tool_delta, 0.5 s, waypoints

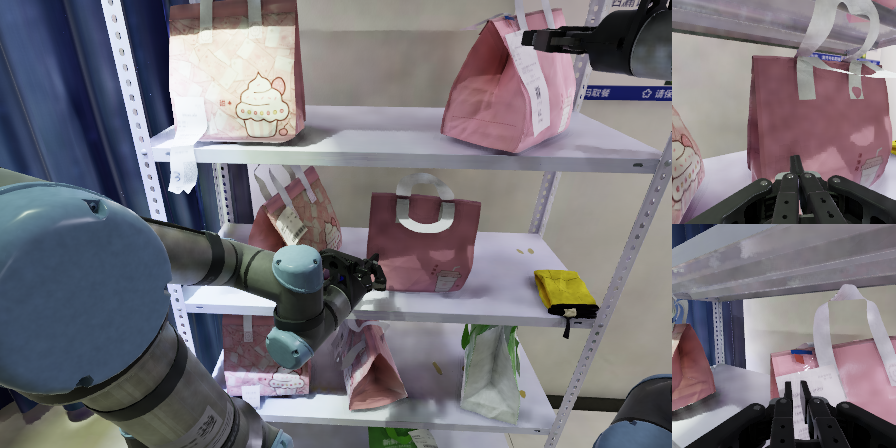R 311 28 685, -47 -1 88, 88 0 47, 12. L 85 470 728, 53 0 85, 85 0 -53, 0. Camera 966, 0 47 89, 100 0 0

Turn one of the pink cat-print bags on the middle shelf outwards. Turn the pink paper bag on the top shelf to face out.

R467496473512500500497 L500499500501500500499
